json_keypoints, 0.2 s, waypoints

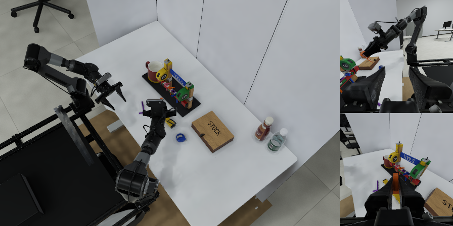R 247 -67 197, 61 71 -35, 77 -63 8, 11. L 93 53 188, 10 -98 -14, -99 -8 -12, 57. Camera -151 -672 1291, 31 42 -85, 81 -59 0
{"right": {"points": [173.8, -151.9, 238.9, 235.1, -56.8, 196.0, 259.2, -76.3, 198.5]}, "left": {"points": [80.7, 171.4, 204.9, 54.4, 50.1, 183.0, 130.7, 56.4, 192.4]}}

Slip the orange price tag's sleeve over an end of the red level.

{"right": {"points": [161.8, -140.9, 239.2, 214.3, -39.2, 201.7, 231.4, -49.4, 203.2]}, "left": {"points": [80.6, 171.4, 205.0, 54.2, 50.1, 182.9, 131.0, 56.5, 192.4]}}
